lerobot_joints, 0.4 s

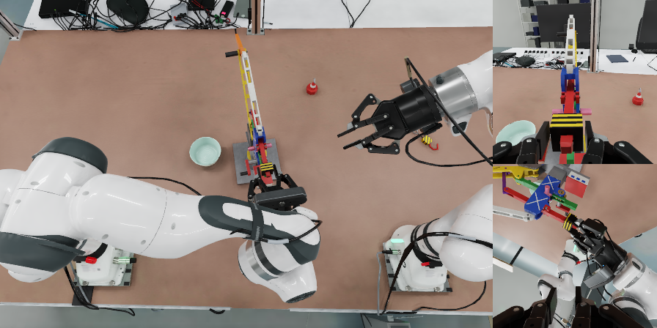R joints 49 -60 -8 -155 46 120 81, 168 -188 486, -17 80 -58, -83 -43 -35, 26. L joints -87 24 -13 -108 67 86 -135, 178 -24 272, 93 18 -31, 18 -98 -2, 44. Camera -124 9 1060, 38 3 -93, 2 -100 -3
{"right_j1.pos": 48.5, "right_j2.pos": -60.4, "right_j3.pos": -8.4, "right_j4.pos": -155.5, "right_j5.pos": 45.5, "right_j6.pos": 120.1, "right_j7.pos": 81.0, "right_grip.pos": 29, "left_j1.pos": -87.3, "left_j2.pos": 23.7, "left_j3.pos": -12.9, "left_j4.pos": -108.1, "left_j5.pos": 67.1, "left_j6.pos": 85.8, "left_j7.pos": -135.2, "left_grip.pos": 49}

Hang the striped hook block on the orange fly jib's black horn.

{"right_j1.pos": 47.1, "right_j2.pos": -56.4, "right_j3.pos": -9.3, "right_j4.pos": -154.8, "right_j5.pos": 37.4, "right_j6.pos": 120.9, "right_j7.pos": 73.5, "right_grip.pos": 29, "left_j1.pos": -88.4, "left_j2.pos": 24.0, "left_j3.pos": -13.8, "left_j4.pos": -106.6, "left_j5.pos": 66.1, "left_j6.pos": 83.9, "left_j7.pos": -134.9, "left_grip.pos": 50}
